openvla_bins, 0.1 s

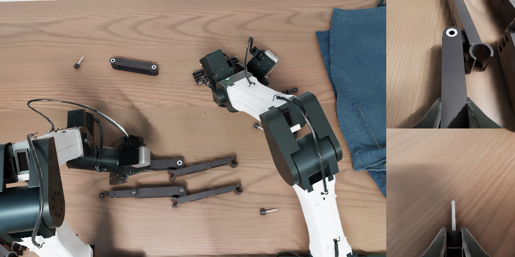R 186 -136 994, 62 -32 72, 69 66 -30, 13. L -108 89 907, 82 17 55, 4 94 -34, 19. Camera 907, -2 -34 -94

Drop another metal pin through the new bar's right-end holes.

124 126 114 129 121 127 24 128 128 128 128 128 128 31
